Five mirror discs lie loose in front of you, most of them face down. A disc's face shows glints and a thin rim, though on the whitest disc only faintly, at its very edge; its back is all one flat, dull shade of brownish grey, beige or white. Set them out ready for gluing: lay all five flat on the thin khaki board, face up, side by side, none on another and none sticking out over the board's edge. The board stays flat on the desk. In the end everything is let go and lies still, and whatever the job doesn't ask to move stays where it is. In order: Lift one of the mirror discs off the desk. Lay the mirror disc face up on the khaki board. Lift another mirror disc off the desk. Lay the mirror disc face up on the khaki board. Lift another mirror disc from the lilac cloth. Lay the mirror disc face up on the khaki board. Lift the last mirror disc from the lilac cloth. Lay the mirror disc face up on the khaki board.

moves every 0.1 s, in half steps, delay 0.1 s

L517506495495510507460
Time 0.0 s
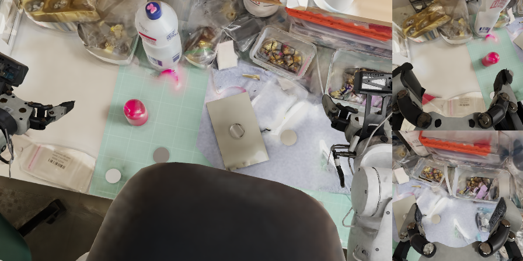C578 R574729314503560580600503494121e564721192 L426724319538559571589498454120e407709199

L535514491491518516460
L548522476490524520460
L552530463489524518460
L533522471492514512468
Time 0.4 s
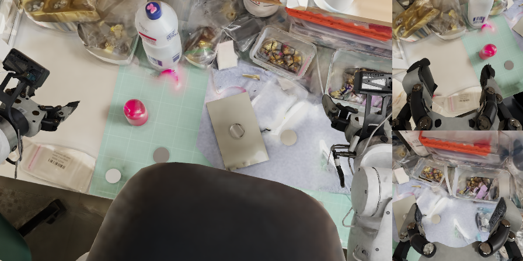C578 R574729314503560580600503494121e564721192 L434729314539569561582505443064e404709201

L528526468492514512482
L532534457491520516495
L526526466492516512500e472482493
L524528465492514512500e468482494
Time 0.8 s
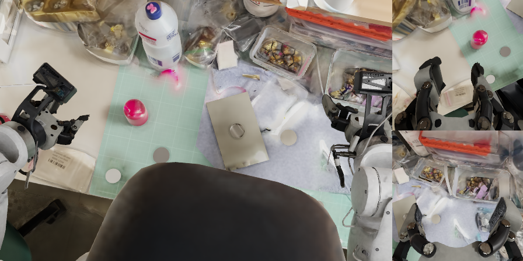C578 R574729314503560580600503494121e564721192 L439733309539574554576508435047e402707200

L526538454491520516500
L523528463492516510500
L520528466492514512500
L523536459489520516500
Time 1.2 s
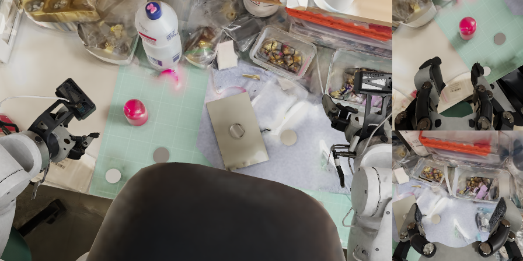C578 R574729314503560580600503494121e564721192 L443740301536581546567511427046e396704200

L527542452487524519500e461484518
L522540457489524518500e454482527
L517538460487524519500
L515536464488524521500
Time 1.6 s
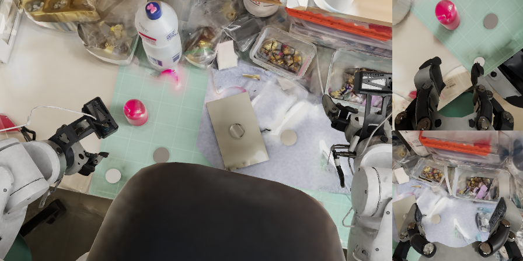C578 R574729314503560580600503494121e564721192 L447747293533588534554512417046e391702203

L515530471488524521500
L513530471487524519500e461488563
L510526478489524518500e455482572
L504526479490524520500
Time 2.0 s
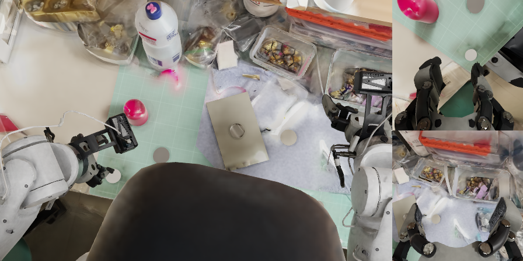C578 R574729314503560580600503494121e564721192 L449754286523595520536511407046e386701214

L507524482487524519500
L505522485487524519500e478486584
L504520491489524518500e457460614
L497518493490524522500
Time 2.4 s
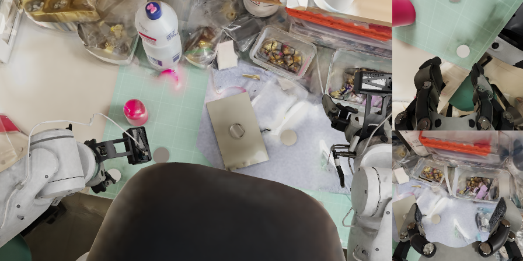C578 R574729314503560580600503494121e564721192 L450758282514599509522506403046e382700226

L496510499494514513500
L496508501494516513500
L499512494493518516500e496460586
L496508501496514513500
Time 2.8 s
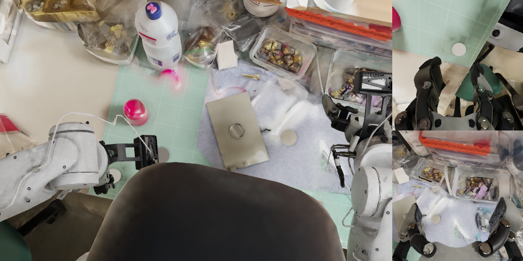C578 R574729314503560580600503494121e564721192 L450761281505600502509501400046e378693243

L496508503499506506500
L498510498e496482521
L499508496e493476526
L496506499
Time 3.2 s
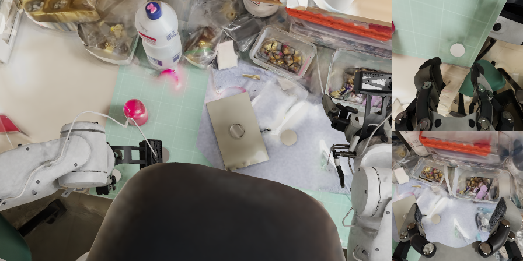C578 R574729314503560580600503494121e564721192 L450762280501600500505500400046e378689251

L498510498
L497508496
L498504498e496488509
Le496488509
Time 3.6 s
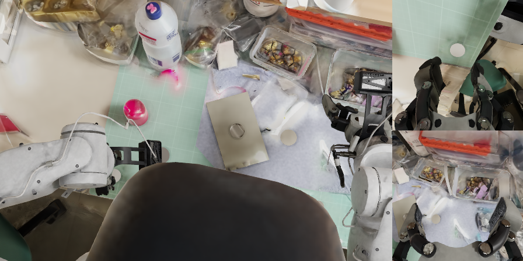C578 R574729314503560580600503494121e564721192 L450764280501600500505500400046e378687253

hold
hold
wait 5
L500518498
L498536498
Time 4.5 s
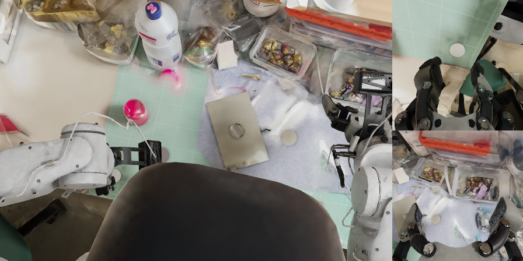C578 R574729314503560580600503494121e564721192 L450764280500600501505501400046e378686254

L497546496
L499544496e508504509
L501538496e506500511
L498530500
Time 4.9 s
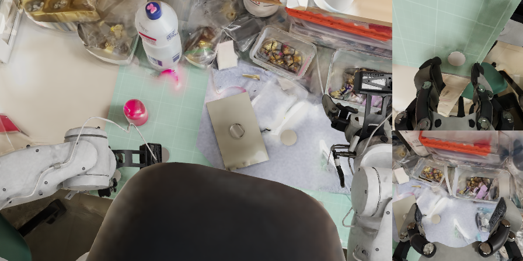C578 R574729314503560580600503494121e564721192 L450772280501600500505500400046e379688254

L500522500
L502514500
L504508497500500498469
L504504497500502498469
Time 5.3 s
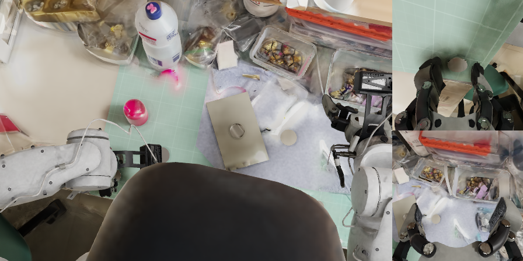C578 R574729314503560580600503494121e564721192 L450776281501600501505501400037e379688255

L499504496498502500479e501490514
L497502496498500502487e501488516
L497500496498500502487
L497500496500500500487
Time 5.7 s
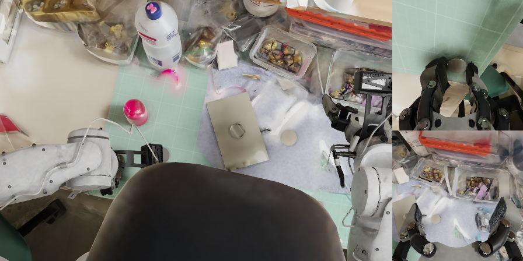C578 R574729314503560580600503494121e564721192 L450776280501600501505501400029e379687257

L500492498
L500486498
R480500492497492515460 L508472500499504484490
R460502485492484530460 L513462506500508467490e455440490
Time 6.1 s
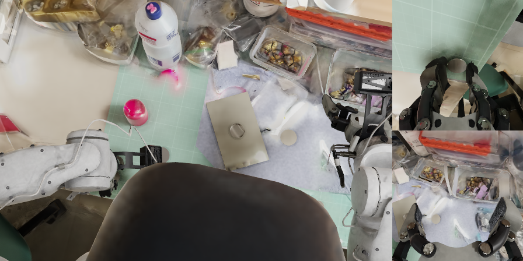C578 R572730313499561579600507496109e564721192 L451774279506600500504499400029e377684256

R451502479490484534460 L520450508503508463490e453432487
R447502478492484532460 L528442509503508463490
R442504477492484532468 L545440510501508461490
R444506476490484533482e519496492 L549444511501508463490
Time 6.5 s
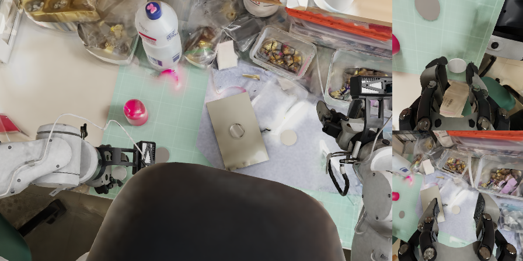C578 R562730310476563574596528507057e564722193 L456765281530595499498500400029e370675254

R464506485492490522495e531492490 L534464508502504477490
R466510482491490518500 L536468507500504478490
R449508477491484528500 L553460508500508467490
R462506483494488522500e522492490 L537470511502504477490
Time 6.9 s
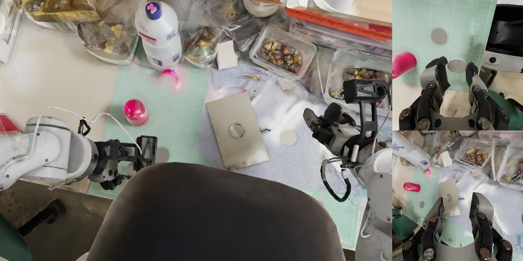C578 R552730306458561567588546513046e566721192 L465757282549587497493501400029e368671253

R467506486494490520500e532490488 L535474512502504477490
R451508477491486526500 L553464510500506467490
R464510483494490520500 L539474511500504478490
R462508483494488522500e521492492 L541474510502504477490
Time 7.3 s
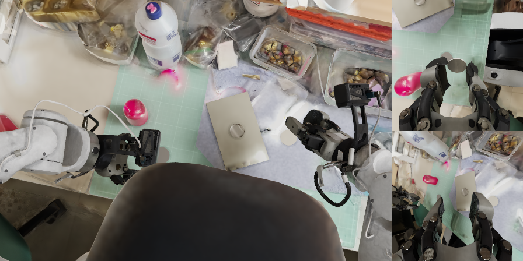C578 R543731302442555560577562518046e570720190 L474750284566575495490502401029e369672253

R449504477491484528500e527490495 L557464511502506467490
R466510482491490518500 L542474508499504476490
R462506483492490520500 L541474510499506476490e512528500
R447502478491484528500e514496499 L555464512502508467490e518538500
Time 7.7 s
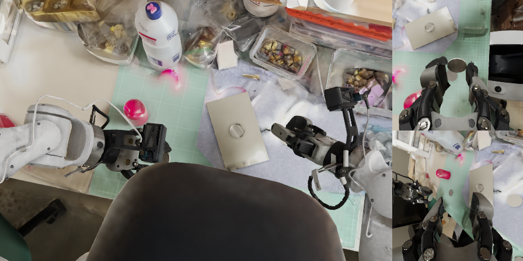C578 R534731298428546552563574521046e572719190 L483744285578562492486505401029e371675253

R460504483494488522500e526490499 L543472510501504475490
R464504485494490520500 L542474508500504478490
R449498479491486528500 L555462510500506467490
R460500483494488520500 L545470510499504476490
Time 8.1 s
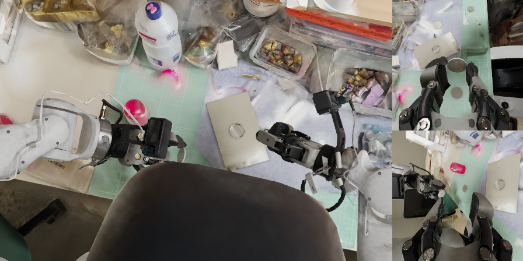C578 R526731295418536544549584522046e574718190 L491739286588547489484508402029e373680254

R465496486495490517500e520494506 L537474511500504480490
R462490485494488522500e524492508 L541466510501506475490
R464498483492488520500 L541464510501506475490
R478500492496492511500 L524478508501502485490
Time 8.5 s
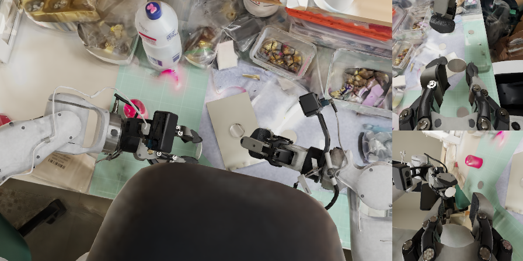C578 R518729292410525536534592522046e575718191 L499733288594531486482511402029e378686255

R480494494496492513500 L520480506501502485490
R478488492497492517500e518494511 L519478504502504481490
R478490492497492517500e524492510 L519478504500504482490
R484496491496492511500 L515482503499504486490
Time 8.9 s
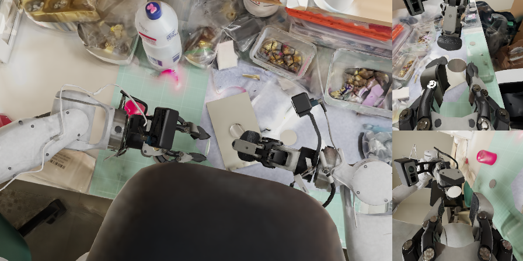C578 R514727290406515530522595521046e575718193 L503729288597520484481513403029e381689256

R487496494496494509500 L513484504500502488490
R493496497497496505500 L509490502500502492490
R491488498495492517500e516496517 L511484502502504481490
R489480494492486530500e516496531 L513476502502508467490e528516517
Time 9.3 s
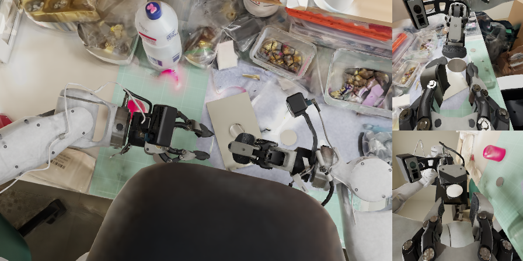C578 R511725289403506525511597520046e577718195 L505726289598509482480516403029e383691257

R493496497493490518500 L511486502500506478490e521510516
L507498503
L504496501
L504496499
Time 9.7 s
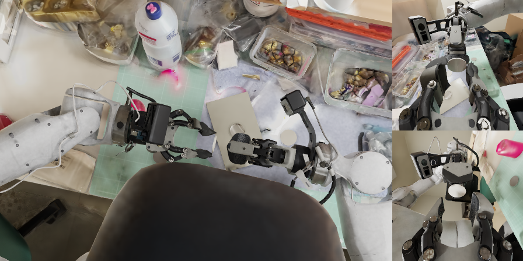C578 R510724288402499521503599517046e579717198 L505725289598500480480517404029e386693258

L504496499
L504496499
L502496502
hold
hold
